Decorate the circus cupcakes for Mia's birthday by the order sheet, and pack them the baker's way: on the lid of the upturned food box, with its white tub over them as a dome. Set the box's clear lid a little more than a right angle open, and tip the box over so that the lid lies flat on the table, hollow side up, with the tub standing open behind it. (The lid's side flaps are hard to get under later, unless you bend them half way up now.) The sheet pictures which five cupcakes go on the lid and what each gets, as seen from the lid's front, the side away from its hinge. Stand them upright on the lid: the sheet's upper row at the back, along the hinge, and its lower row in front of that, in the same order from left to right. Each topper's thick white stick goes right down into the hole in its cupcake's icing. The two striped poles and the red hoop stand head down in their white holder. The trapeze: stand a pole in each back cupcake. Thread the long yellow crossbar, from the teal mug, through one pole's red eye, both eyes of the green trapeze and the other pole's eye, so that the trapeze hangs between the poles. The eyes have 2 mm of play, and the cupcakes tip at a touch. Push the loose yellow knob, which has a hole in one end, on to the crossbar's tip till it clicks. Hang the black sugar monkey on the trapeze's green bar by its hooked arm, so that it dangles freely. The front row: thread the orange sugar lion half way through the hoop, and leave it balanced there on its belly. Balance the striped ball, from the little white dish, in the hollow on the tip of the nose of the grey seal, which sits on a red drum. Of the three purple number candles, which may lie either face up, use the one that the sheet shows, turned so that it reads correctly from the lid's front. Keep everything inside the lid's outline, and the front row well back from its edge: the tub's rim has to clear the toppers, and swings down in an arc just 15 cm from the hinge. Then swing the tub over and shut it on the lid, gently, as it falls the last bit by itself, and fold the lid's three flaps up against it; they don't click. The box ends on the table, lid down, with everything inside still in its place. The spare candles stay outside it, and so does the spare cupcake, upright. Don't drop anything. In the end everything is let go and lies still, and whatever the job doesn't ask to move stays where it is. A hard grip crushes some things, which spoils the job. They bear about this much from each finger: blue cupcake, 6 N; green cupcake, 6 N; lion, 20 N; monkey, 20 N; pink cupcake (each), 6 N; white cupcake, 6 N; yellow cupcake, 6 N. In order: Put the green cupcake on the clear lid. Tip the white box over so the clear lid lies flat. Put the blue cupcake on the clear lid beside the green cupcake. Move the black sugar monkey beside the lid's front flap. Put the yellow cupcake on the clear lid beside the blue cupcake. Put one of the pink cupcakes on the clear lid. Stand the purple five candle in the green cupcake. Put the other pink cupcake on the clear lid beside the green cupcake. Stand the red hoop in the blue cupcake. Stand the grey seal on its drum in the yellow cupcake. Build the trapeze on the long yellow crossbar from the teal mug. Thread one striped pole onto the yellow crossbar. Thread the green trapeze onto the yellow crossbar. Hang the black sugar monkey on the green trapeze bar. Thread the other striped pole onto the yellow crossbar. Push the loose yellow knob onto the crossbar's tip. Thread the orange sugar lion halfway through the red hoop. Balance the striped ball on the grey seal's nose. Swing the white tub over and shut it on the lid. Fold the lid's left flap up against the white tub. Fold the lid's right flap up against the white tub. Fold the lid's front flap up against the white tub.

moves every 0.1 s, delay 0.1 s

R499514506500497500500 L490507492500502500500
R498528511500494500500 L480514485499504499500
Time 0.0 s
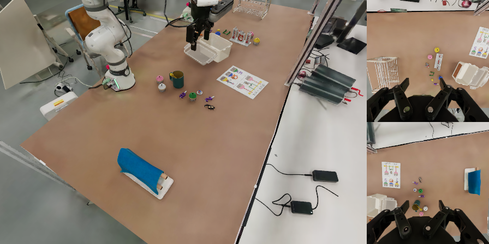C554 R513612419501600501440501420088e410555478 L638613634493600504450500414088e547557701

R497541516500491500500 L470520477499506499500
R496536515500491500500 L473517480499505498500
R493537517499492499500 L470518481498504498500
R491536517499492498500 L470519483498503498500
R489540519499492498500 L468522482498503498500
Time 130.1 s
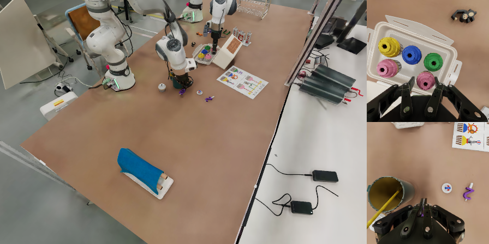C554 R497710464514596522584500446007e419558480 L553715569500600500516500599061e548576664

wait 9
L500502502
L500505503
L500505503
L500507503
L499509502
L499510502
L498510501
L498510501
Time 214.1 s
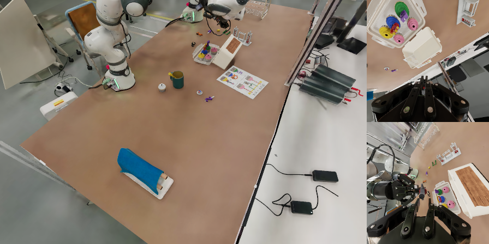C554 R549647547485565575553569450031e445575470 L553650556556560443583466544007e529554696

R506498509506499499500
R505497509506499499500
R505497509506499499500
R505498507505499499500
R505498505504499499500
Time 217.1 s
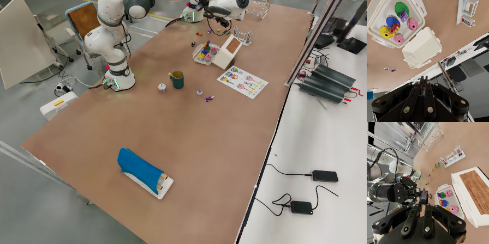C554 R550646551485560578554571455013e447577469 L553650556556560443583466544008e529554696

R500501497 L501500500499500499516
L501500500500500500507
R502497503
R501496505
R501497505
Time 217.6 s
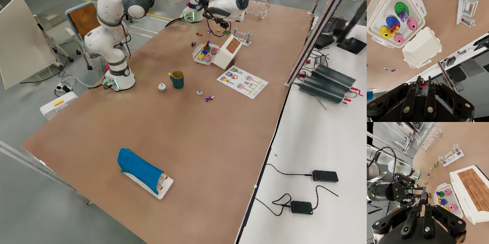C554 R550647549486561578554571454013e446576469 L553650556556560443583466544025e529554696

R501497504
R502498504
R502499502
R503499501
R503499500 L493493506
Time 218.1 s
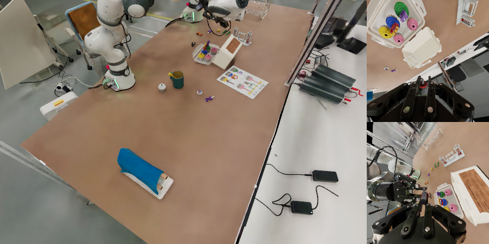C554 R550646550485561578554571455013e446576470 L553650556556560443583466545025e528554696

R503499500 L487486513
R503499500 L482480519
R502500501 L482475525500500496500
L481472529499499495500
L478471531498499496500
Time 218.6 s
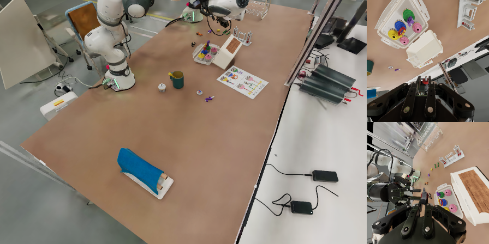C554 R550646550486561578554570454013e446576470 L547646559554562443584468544025e514553701

L483480527495496504500
L489491523493494512500
L495502519492492518500
L497511516492491522500
L496516514492490524500
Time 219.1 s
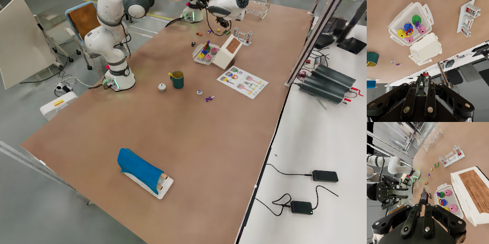C554 R550646550485561578554571455013e446576469 L542639567553562442582479553025e499555711

L494519513491489524500
L492520513492488525500
L491521513492488525500
L490522513492487525500
L490523513493487525500
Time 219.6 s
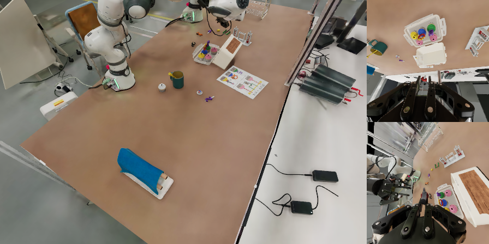C554 R550646550485561578554571455013e447577469 L541642570543569442575508565025e501554714

L491525513494487525500
L491526513494487525500
L491528512494486526500
L491530512495486526500
R496504499492498497490 L491531512496486526500
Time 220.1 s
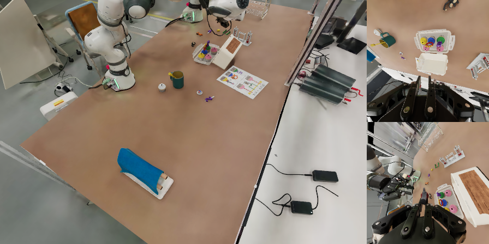C554 R550646550485561578554571455013e447577470 L540648575534574442557533575025e504553716

R491509499486496494490 L491531512496486526500
R485518499480494491490 L491531511497485526500
R480524499477493489490 L491532511497485525500
R475534497475493489490 L491531510498485524500
R472541494475494490490 L491531510498486523500
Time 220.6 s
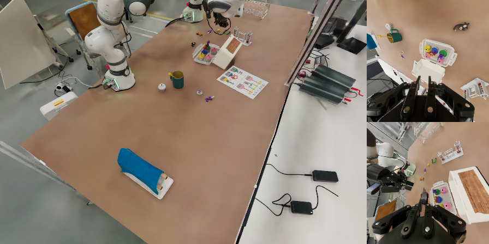C554 R548651551484573566564559450013e446575473 L539656579522579443530550581025e510552716

R475537491479496492490 L493526508499489519500
R476539488481497493490 L493525507499489517500
R476541486481497493490 L494525507500489517500
R477541486482497493490 L494524507500489516500
R476543488481496493490 L494525507500489516500
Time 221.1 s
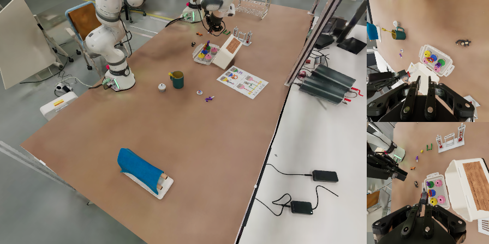C554 R540665552486587547573541446013e442570479 L537662582513582445505555583025e516552714

R475544488481495493490 L495526508500489516500
R476541488481495493490 L496526507501490515500
R477541489481495493490 L497527508501490515500
R477542488480494493490 L498528508502489515500
R481535489482495493490 L499525507502491512500
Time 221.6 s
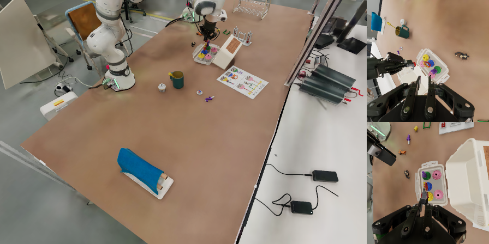C554 R533682551489596526581524446013e442569484 L536668584503584446481554582025e522551712

R482535489481494494490 L499527508503490513500
R484535489479493493490 L500528508503488515500
R488525490484495495490 L500529508504486517500
R492516494491498496490 L499529506505485518500
R497507495496500498490 L499529505506485518500
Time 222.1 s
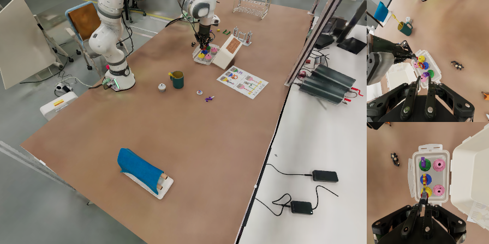C554 R527694550493600503587508451013e443570491 L535676588494585448456544578025e526552709

R500503492 L499528504506485518500
R500503492 L500527503507485518500
R500502494 L500525502507485517500
R499502496 L501520500505490512500
R498501498 L501519500505490512500
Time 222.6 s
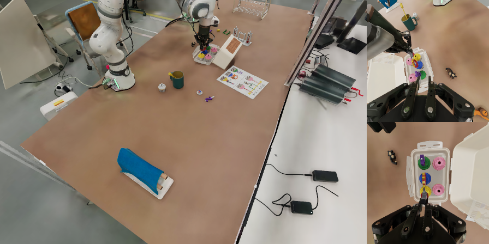C554 R527695549494600501587506451013e443570492 L534683591483586452433526569025e526552704

R497500499 L500518501506490511500
R497499499 L501518501506489511500
R498497499 L502515501505491509500
R499497498 L502515501506490510500
R499497498 L502516501506490511500
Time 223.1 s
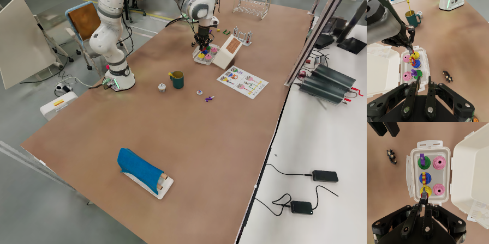C554 R527696549494600500587505451013e443570492 L534687591478586454423514563025e526553701

L502517501507488512500
L503515501506490509500
L503512500505493506500
L502510499503496503500
L501508499502497502500
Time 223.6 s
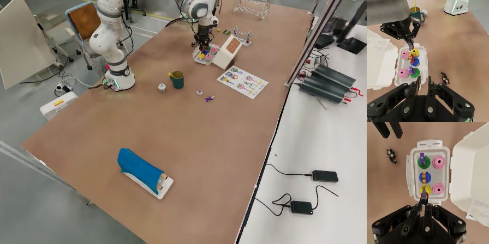C554 R526695548495600500587504451013e442569492 L534689592473586456417503556025e525553699

L501508500502498502500
L501508500502498502500
L502507500
L502505499
L501503499
